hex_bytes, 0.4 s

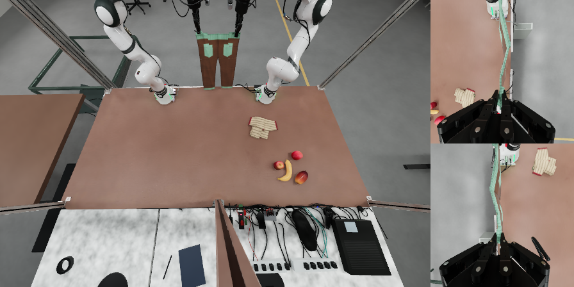R -110 492 986, 6 100 1, 2 1 -100, 11. L 146 514 992, -7 100 0, -2 0 100, 13. Camera 1040, 0 94 35, 100 0 0

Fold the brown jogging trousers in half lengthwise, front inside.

7FF7FD7FB800800800FFF7F58027EC81180E7EFFEF
